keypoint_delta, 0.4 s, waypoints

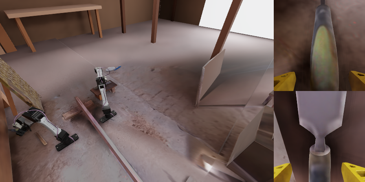R -485 1023 1381, -13 99 2, 69 11 -71, 63. L -1176 1155 770, -75 66 5, 8 1 100, 67. Camera 1176, 0 63 78, 100 0 0

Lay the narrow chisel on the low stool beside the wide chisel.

R507468493489492519494505514 L488510501504499509498500501
